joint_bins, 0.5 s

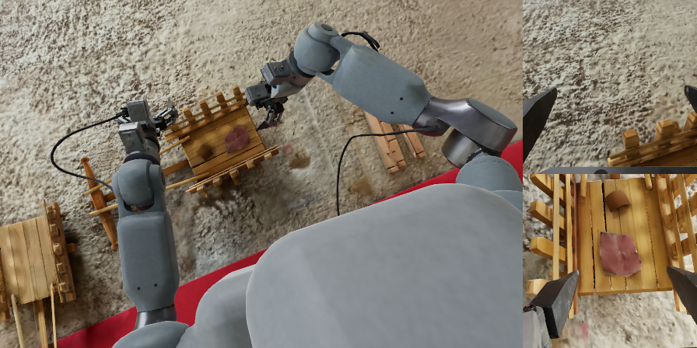R joints -27 60 -22 79 -7 -20 -68, 447 -24 184, -5 52 -85, 99 11 1, 75. L joints 70 -74 -25 -102 -15 37 1, 550 217 240, 82 -12 -56, -14 -99 1, 101. Camera 108 58 1191, 18 -6 -98, -31 -95 0

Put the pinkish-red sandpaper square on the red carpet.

129 146 119 99 121 145 136 188 128 128 128 128 128 128 128 255
